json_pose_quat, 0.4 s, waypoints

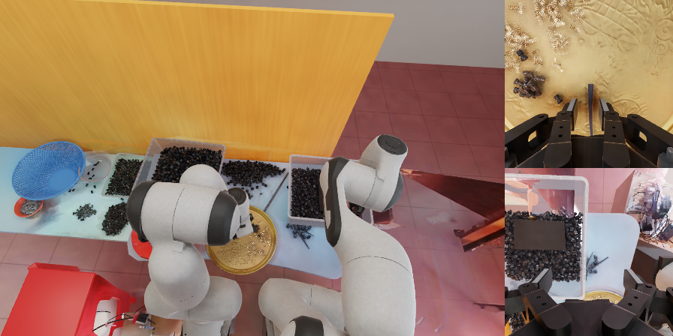R 328 -300 321, 0 2 -100, -100 -1 0, 85. L 312 74 27, 2 2 -100, -45 90 0, 26. Camera -84 -3 1178, 52 3 -86, 7 -100 1
{"right": {"position": [0.328, -0.300, 0.321], "rotation": [0.007, -0.709, 0.705, 0.005], "gripper": 0.085}, "left": {"position": [0.312, 0.074, 0.027], "rotation": [0.013, -0.229, 0.973, 0.005], "gripper": 0.026}}

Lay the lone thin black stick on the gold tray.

{"left": {"position": [0.311, 0.072, 0.064], "rotation": [0.013, -0.227, 0.974, 0.003]}}
